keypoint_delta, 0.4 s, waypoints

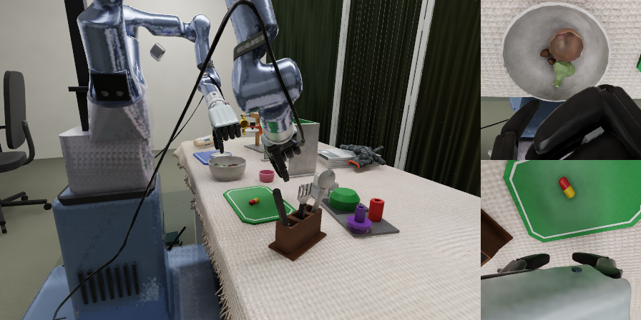R 105 213 579, 22 97 -6, -8 8 99, 28, tips -11 72 131, -10 123 138, -16 85 83, -34 84 78, -53 89 76. L -65 193 787, -26 96 -9, 31 0 -95, 42, tips 21 63 129, 24 127 135, 23 85 77, 39 86 69, 57 92 62. Camera 286, 0 28 96, 100 0 0

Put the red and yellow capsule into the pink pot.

R435522497500504521462504500m500500500r500500500 L500500499501500494497500507t500500500i500500500
